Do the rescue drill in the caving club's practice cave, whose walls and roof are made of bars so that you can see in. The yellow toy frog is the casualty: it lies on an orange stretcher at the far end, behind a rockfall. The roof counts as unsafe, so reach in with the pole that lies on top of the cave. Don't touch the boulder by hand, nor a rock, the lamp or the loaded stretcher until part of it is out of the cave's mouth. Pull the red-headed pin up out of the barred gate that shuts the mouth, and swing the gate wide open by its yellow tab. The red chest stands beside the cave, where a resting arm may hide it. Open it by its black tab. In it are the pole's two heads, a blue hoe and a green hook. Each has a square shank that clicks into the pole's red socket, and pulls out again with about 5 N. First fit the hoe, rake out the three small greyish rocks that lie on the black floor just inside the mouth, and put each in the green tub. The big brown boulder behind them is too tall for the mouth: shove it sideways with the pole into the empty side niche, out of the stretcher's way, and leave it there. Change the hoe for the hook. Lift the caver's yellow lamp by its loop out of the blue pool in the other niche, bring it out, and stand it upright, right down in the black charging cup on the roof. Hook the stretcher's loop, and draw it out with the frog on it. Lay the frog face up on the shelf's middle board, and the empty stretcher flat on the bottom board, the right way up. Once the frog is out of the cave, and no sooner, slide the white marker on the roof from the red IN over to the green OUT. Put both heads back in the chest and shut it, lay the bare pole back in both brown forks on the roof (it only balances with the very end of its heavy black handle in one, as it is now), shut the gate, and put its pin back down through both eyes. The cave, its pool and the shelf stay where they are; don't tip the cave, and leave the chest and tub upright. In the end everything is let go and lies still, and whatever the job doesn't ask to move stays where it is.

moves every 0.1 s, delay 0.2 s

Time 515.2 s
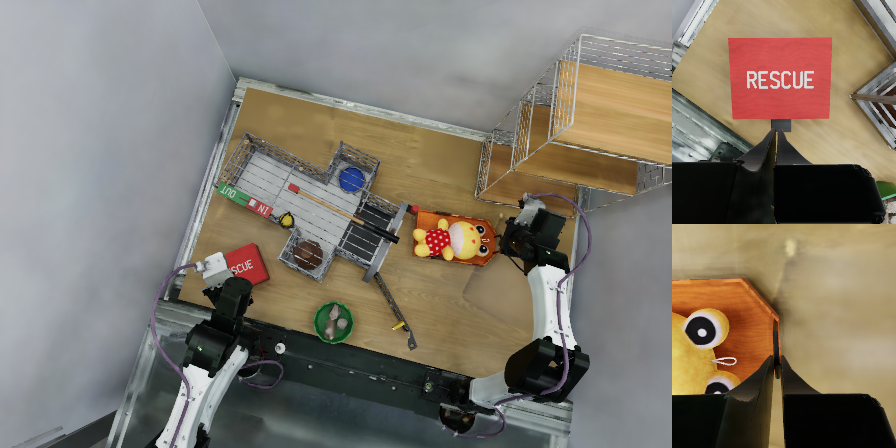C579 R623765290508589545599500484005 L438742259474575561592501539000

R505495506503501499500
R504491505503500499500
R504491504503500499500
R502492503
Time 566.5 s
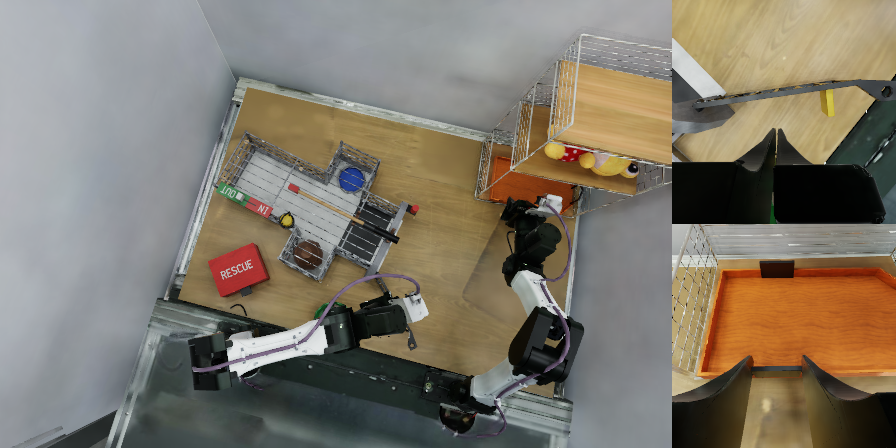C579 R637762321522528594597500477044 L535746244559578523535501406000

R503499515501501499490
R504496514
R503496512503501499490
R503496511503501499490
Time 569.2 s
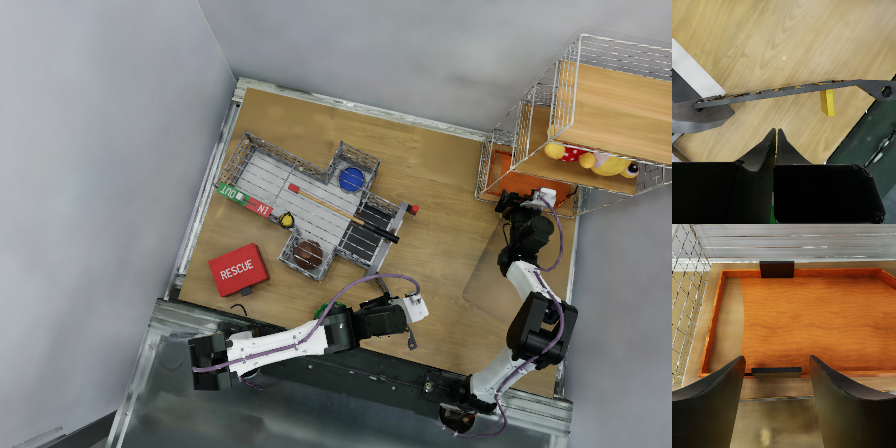C579 R638767327523525594597499477059 L535746244559578523535501406000

R500502499
R500502499
R500497498498500501500
R499492497497500501500
R498483492
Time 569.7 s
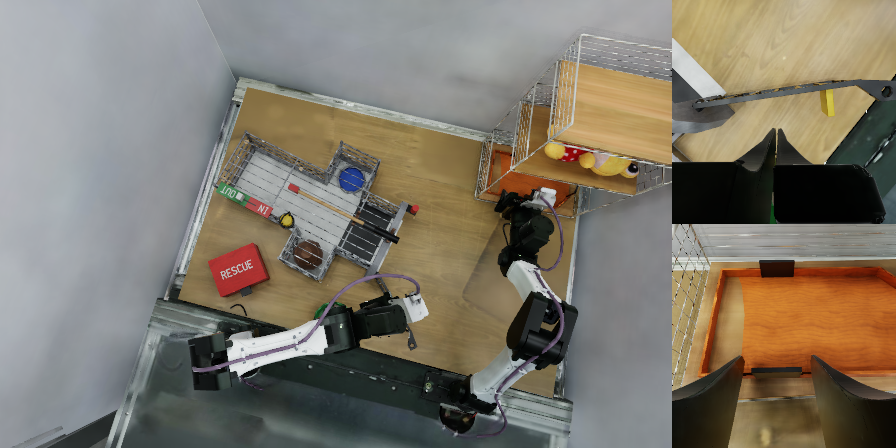C579 R638767327523526594597499477061 L535746244559578523535501406000

R497473488499499500500
R494468474501498500500
R492465462503498499500
R492469458504498499500
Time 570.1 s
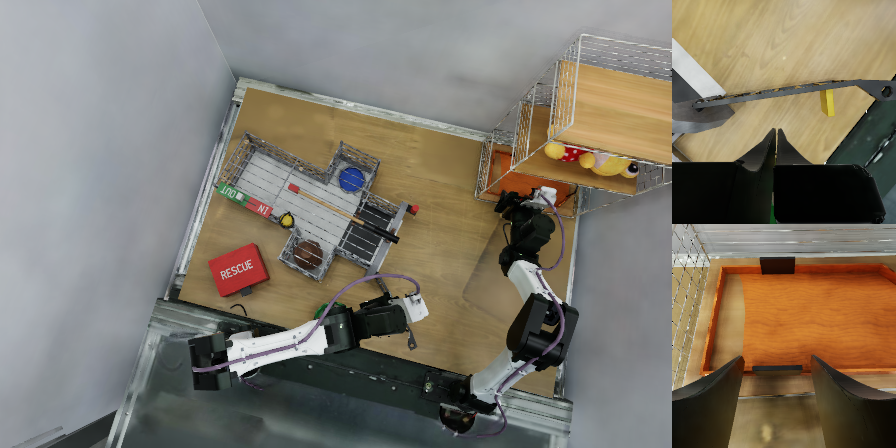C579 R637767327522528593597499477061 L535746244559578523535501406000

R490477457502497499500
R491483457500496499500
R490491453497495499500
R493490463497496499500
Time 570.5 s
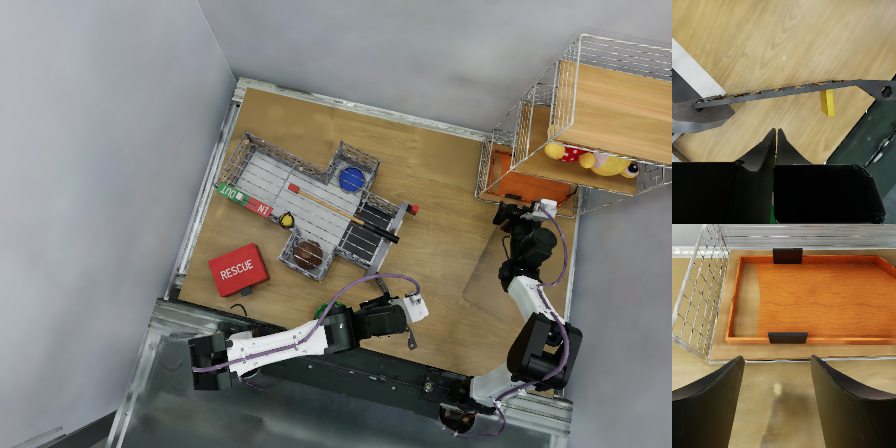C579 R632761315519529594598501480061 L535746244559578523535501406000

R488488464495492499500
R482487463493487500500
R478489458491485500500
R474483460490481501500
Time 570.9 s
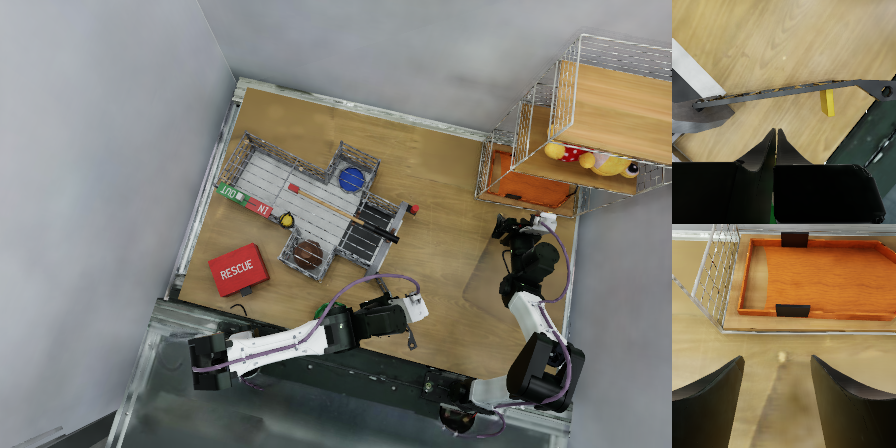C579 R629759307516531594599501483061 L535746244559578523535501406000

R470480465488477501500
R466481468487474501500
R466478471487472501500
R465474475489472500500
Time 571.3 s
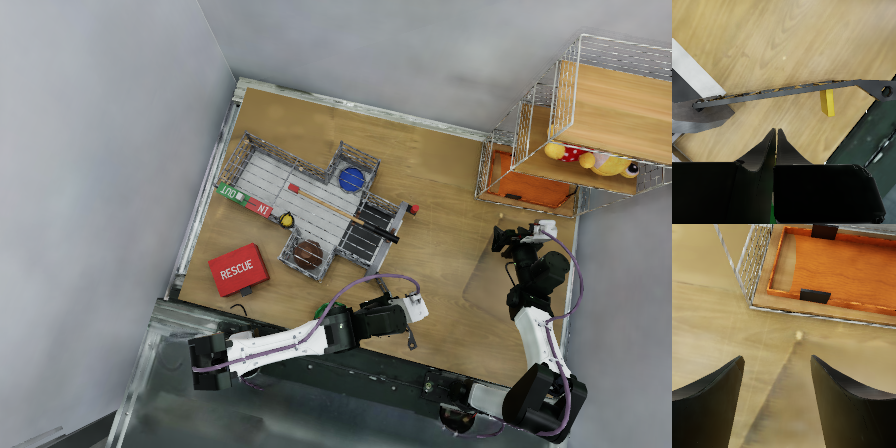C579 R622752298499539592600501500061 L535746244559578523535501406000

R463474475490472500500
R458476478490472500500
R453478481490471500500
R449480486491472500492
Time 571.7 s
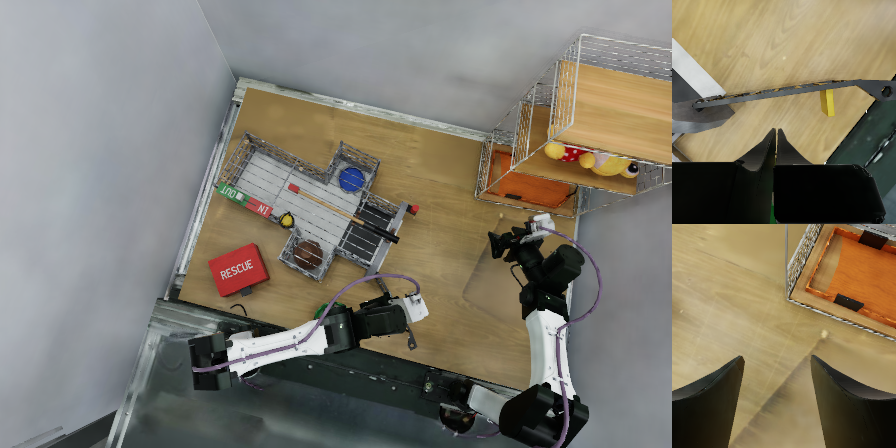C579 R614744295478546586597501524061 L535746244559578523535501406000

R445483490492472500492
R458494490492478500493
R459502492491480501492
R460504494491481500492
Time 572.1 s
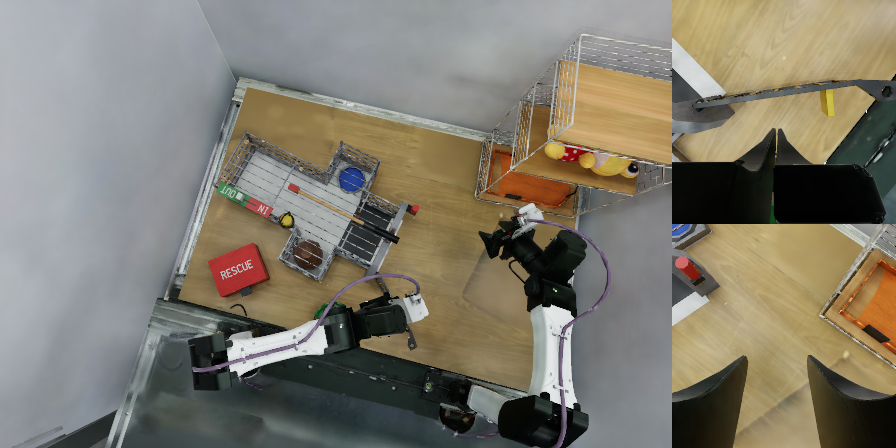C579 R601734296460550577588499547054 L535746244559578523535501406000

R458500498492482500495
R453495501494480500492
R454494501495480500492
R456495501495481500494
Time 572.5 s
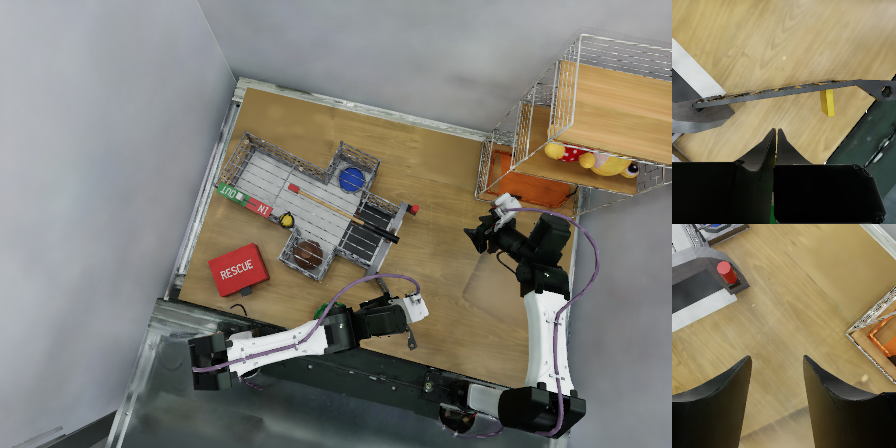C579 R589733299449555566579501561046 L535746244559578523535501406000

R457498504496482500493
R457500507497482500494
R462501508498484500495
R470510507499488501500
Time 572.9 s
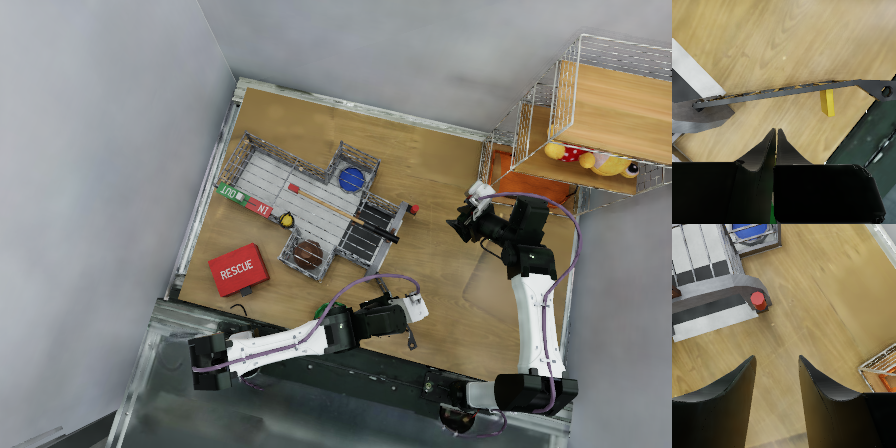C579 R576730304440557556568499573036 L535746244559578523535501406000

R478518504499492501500
R485521502499494502500
R491516502500496502500
R494520499498497501500
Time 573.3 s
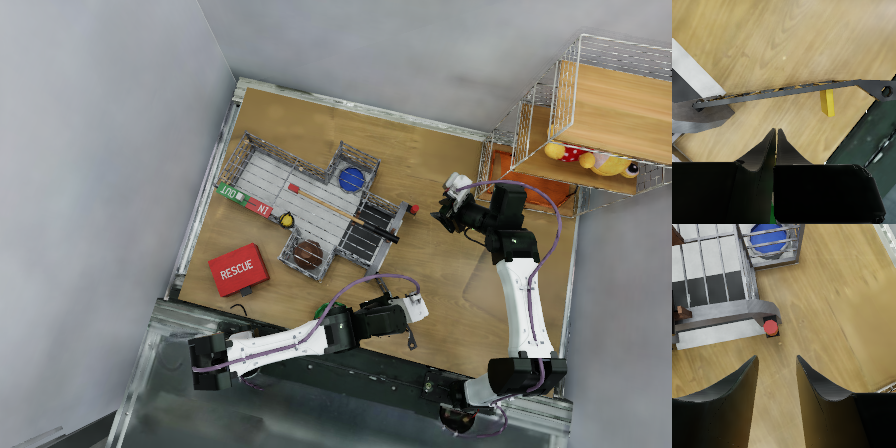C579 R567732309435558550560498580034 L535746244559578523535501406000

R495521496497498501500
R495521495497498501500
R495522495497498501500
R497521495496499501500
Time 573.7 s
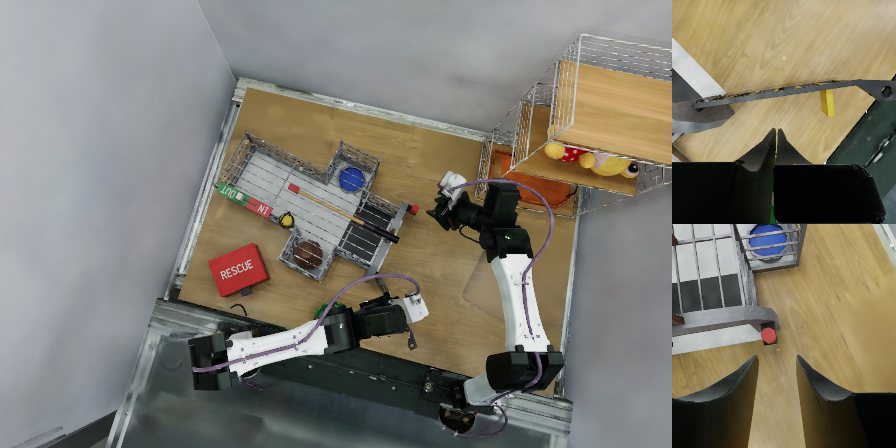C579 R565735310435557549559497581034 L535746244559578523535501406000

R498520496496499501500
R498520495496500501500
R498520495496500501500
R498518494496500501500
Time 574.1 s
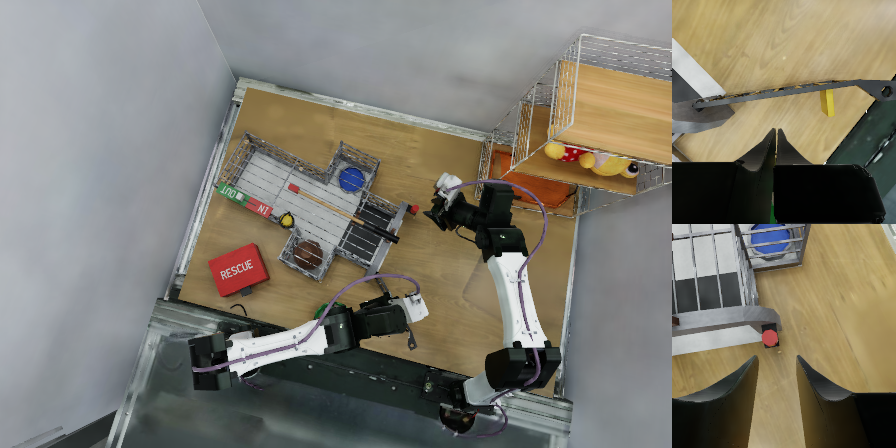C579 R564738311434557549558497581034 L535746244559578523535501406000

R499514494496500501500
R500511494497500500500
R501511493496500500500
R501511493496500500500
